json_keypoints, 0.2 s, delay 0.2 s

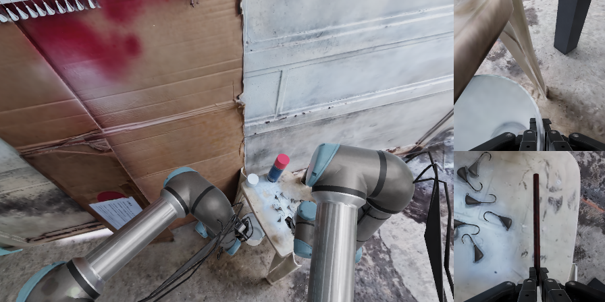R 441 -237 515, -1 -2 -100, -67 -74 2, 7. L 430 -3 366, -29 -49 -83, -79 61 -8, 10. Camera 121 -12 1663, 56 11 -82, 11 -99 -6
{"right": {"points": [442.0, -235.3, 635.1, 449.6, -227.3, 514.9, 431.5, -247.3, 515.4]}, "left": {"points": [464.2, 55.6, 464.9, 417.7, 6.4, 364.7, 441.4, -11.8, 367.1]}}

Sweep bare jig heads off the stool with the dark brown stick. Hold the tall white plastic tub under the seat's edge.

{"right": {"points": [454.9, -235.5, 602.0, 460.1, -228.8, 481.9, 448.2, -245.1, 482.2]}, "left": {"points": [464.3, 55.6, 464.9, 421.6, 3.3, 365.1, 437.5, -8.8, 366.7]}}
